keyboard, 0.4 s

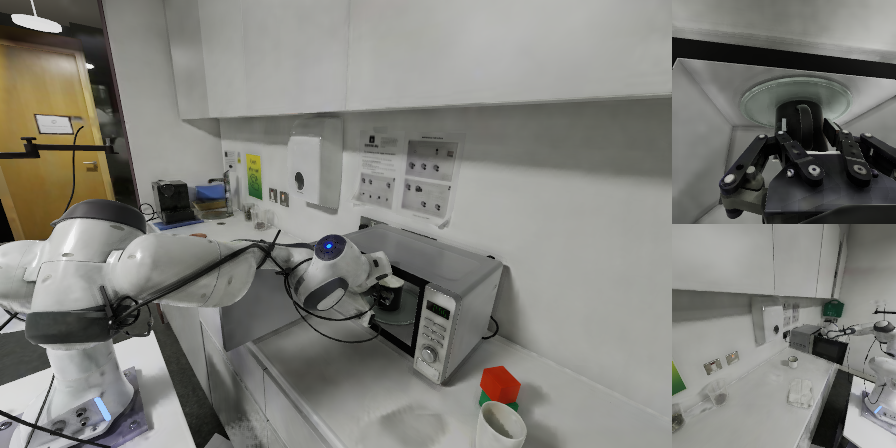R 148 463 720, 45 70 55, -77 -1 64, 53. Camera 571, 1 31 95, 100 -3 0

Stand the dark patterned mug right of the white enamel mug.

> a1 x44
